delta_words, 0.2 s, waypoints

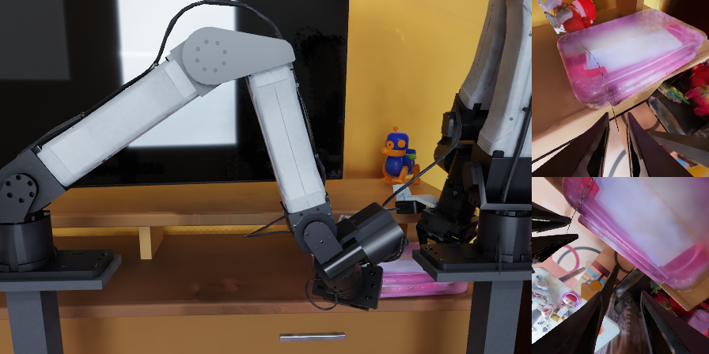R 291 287 673, -21 97 9, 70 9 70, 53. L 154 347 669, 32 62 71, 91 1 -42, 26. Camera 232, 0 21 98, 100 0 0

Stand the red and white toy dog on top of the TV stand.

R right 0 close 1 L right 0 close 2
